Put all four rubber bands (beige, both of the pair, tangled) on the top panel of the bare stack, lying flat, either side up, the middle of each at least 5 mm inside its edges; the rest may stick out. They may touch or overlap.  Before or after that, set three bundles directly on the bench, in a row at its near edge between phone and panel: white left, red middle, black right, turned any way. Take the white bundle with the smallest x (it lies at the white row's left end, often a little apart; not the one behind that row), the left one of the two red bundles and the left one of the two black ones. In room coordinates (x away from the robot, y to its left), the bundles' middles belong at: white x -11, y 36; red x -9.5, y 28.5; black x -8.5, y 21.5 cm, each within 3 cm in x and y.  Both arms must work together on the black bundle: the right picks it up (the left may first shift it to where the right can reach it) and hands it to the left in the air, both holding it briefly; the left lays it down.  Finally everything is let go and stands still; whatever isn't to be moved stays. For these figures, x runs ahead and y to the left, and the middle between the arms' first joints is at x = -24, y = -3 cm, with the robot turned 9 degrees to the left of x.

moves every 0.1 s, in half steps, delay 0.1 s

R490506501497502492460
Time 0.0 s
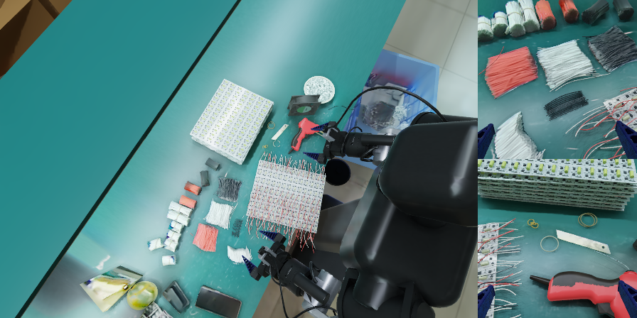C574 R568756340424558530535497594104e678694296 L511754244433555550560501580103e611695174

R480512502492504485460
R460512505488504479460
R452518505487506473460
R445512510487506473462
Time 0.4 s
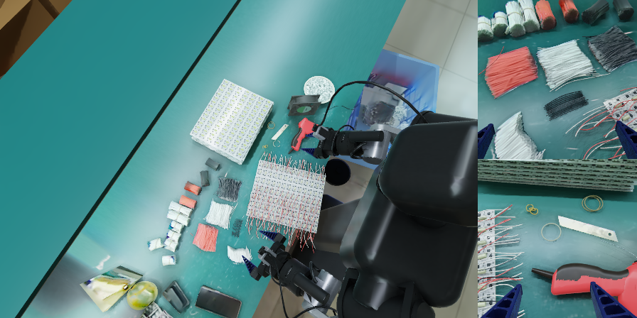C574 R564761340435571527537499593050e669703300 L511754244433555550560501580103e611695174

R446516506485506472479e388574591
R449518508487506471493e385554602
R449520508489504471500
R454520503487504475500
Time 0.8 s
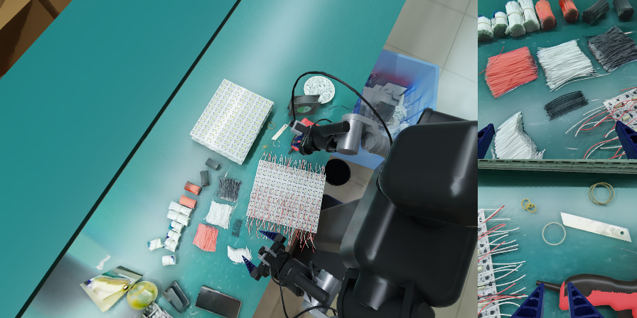C574 R555765341454586521542500591021e646718315 L511754244433555550560501580103e611695174

R462520506490504479500e415506562
R473520507492504485500e441494565
R477516507496502486500
R482518502494502487500
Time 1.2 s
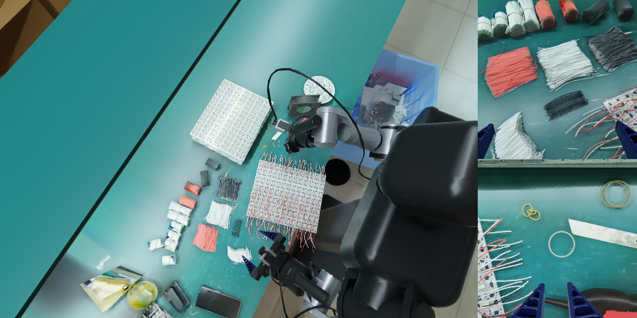C574 R548769343467593516545500589021e629720325 L511754244433555550560501580103e611695174

R480518500495502491500e462490537
R484520504497502490500e471486542
R485520506497500490500
R490512501
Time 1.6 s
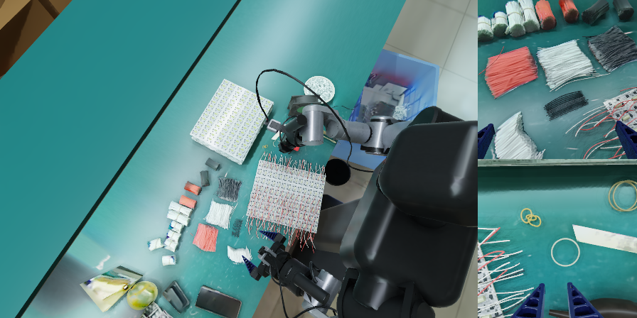C574 R545773343475596513546500589021e621718331 L511754244433555550560501580103e611695174

R492512503
R492514503498500498500e493490525
R494512501e490486531
R494508505502500498500
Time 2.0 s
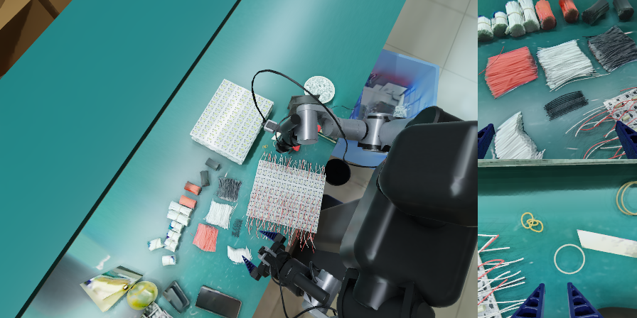C574 R543776343477597512547501588021e619717334 L511754244433555550560501580103e611695174

R496510500
R494510501
R496512500e494492515
R496510500500500498500e494492517
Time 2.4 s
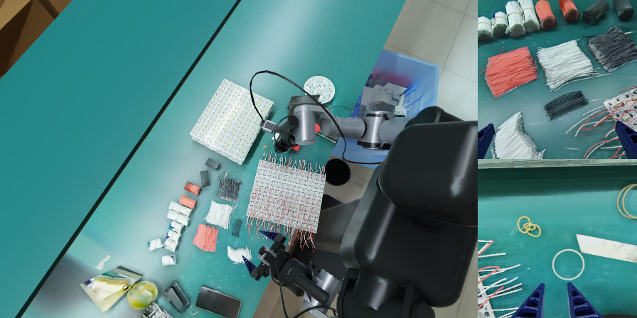C574 R542778343478597512547500588021e618716336 L511754244433555550560501580103e611695174

R498506502
hold
hold
hold
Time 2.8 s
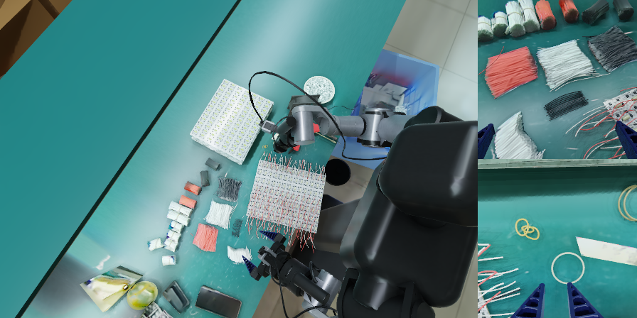C574 R542779344479597512547499588021e617715337 L511754244433555550560501580103e611695174

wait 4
R498504500
R498510500
R500512500
R500508500
R500508502
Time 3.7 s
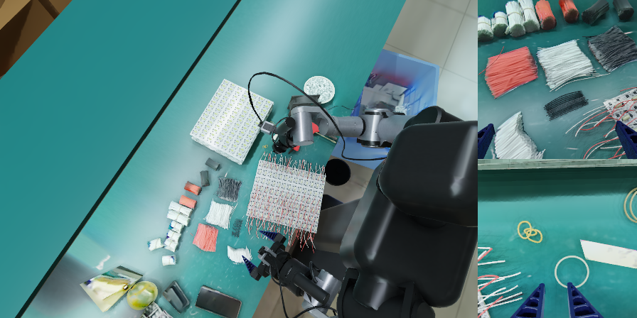C574 R541781343479597512547500588021e617715337 L511754244433555550560501580103e611695174

R500510502e501494510
R500512502e501494512
R500508502
R500508502
